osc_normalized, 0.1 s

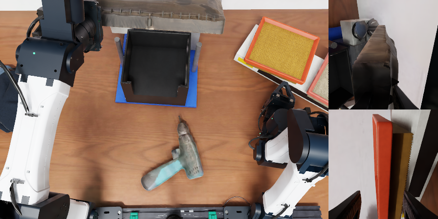R 390 -353 91, 91 -39 -14, -12 6 -99, 42. L 444 187 380, 82 -5 -57, 57 -4 82, 20. Camera 20 31 898, 35 -1 -94, -1 -100 1

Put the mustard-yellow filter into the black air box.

[0.029, 0.037, -0.009, 0.000, 0.000, 0.000, 0.12, 0.000, 0.000, 0.000, 0.000, 0.000, 0.000, 0.71]
